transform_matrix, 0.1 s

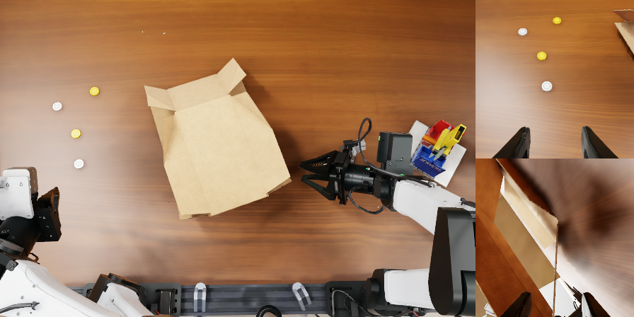R 258 -116 69, 25 87 -42, -58 -21 -79, 35. L 187 379 191, 76 1 -65, 1 -100 0, 36. Camera 29 37 896, 30 -1 -95, -1 -100 0
right matrix: 0.776 -0.579 0.252 0.258 -0.440 -0.210 0.873 -0.116 -0.452 -0.788 -0.418 0.069; gripper: 0.035
left matrix: 0.653 0.014 0.757 0.187 0.012 -1.000 0.008 0.379 0.757 0.003 -0.653 0.191; gripper: 0.036

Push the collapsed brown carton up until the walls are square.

right matrix: 0.772 -0.601 0.204 0.255 -0.385 -0.188 0.904 -0.090 -0.505 -0.776 -0.377 0.066; gripper: 0.036
left matrix: 0.653 0.014 0.757 0.187 0.010 -1.000 0.009 0.379 0.757 0.002 -0.653 0.191
